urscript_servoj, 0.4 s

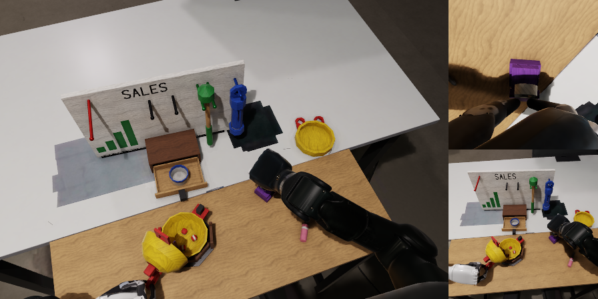R joints -43 -24 37 -11 -73 5 70, 477 -129 58, 10 -13 -99, 80 61 0, 7, tips -30 92 168, -32 127 174, -32 98 117, -52 101 114, -69 103 109. L joints -31 66 -56 -9 119 -5 57, 319 189 54, 61 -59 -54, -69 -72 1, 7, tips -7 95 171, -7 128 182, 6 98 122, 25 101 123, 44 103 122. Camera 141 72 862, 48 -13 -87, -25 -97 0
servoj([-0.7575, -0.4148, 0.6516, -0.2003, -1.2738, 0.0906, 1.2283]) # right
rq_move(236) # right
set_thumb([-0.030, 0.092, 0.168]) # right
set_index([-0.032, 0.127, 0.174]) # right
set_middle([-0.032, 0.098, 0.117]) # right
set_ring([-0.052, 0.101, 0.114]) # right
set_little([-0.069, 0.103, 0.109]) # right
servoj([-0.5358, 1.1606, -0.9743, -0.1626, 2.0694, -0.0795, 0.9961]) # left
rq_move(236) # left
set_thumb([-0.007, 0.095, 0.171]) # left
set_index([-0.007, 0.128, 0.182]) # left
set_middle([0.006, 0.098, 0.122]) # left
set_ring([0.025, 0.101, 0.123]) # left
set_little([0.044, 0.103, 0.122]) # left

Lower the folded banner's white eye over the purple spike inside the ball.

servoj([-0.7343, -0.3987, 0.6143, -0.1770, -1.1588, 0.1222, 1.2001]) # right
rq_move(233) # right
rq_move(255) # left
